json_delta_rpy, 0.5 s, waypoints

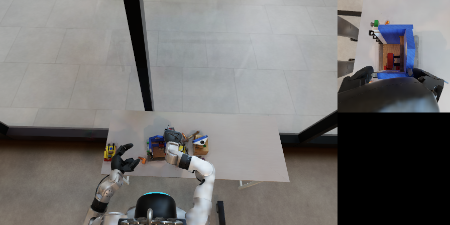R 354 -25 127, -8 35 -93, 99 10 -5, 68, tips -23 45 131, -27 123 125, -51 43 53. L 283 114 220, 54 -78 32, 83 44 -33, 78, tips 22 31 128, 22 118 127, 47 33 51. Camera 31 -30 1110, 45 -1 -89, 0 -100 2

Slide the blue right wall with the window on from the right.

{"right": {"position": {"x": -0.8, "y": -10.3, "z": 0.1}, "rotation": {"roll": 3.4, "pitch": 0.2, "yaw": -1.0}, "grip": 0.24, "index": {"index_x": -0.1, "index_y": 0.4, "index_z": 0.0}}, "left": {"position": {"x": -0.1, "y": -0.2, "z": -0.1}, "grip": 0.86, "thumb": {"thumb_x": 0.0, "thumb_y": 0.2, "thumb_z": 0.0}, "index": {"index_x": -0.2, "index_y": -0.9, "index_z": 0.1}}}
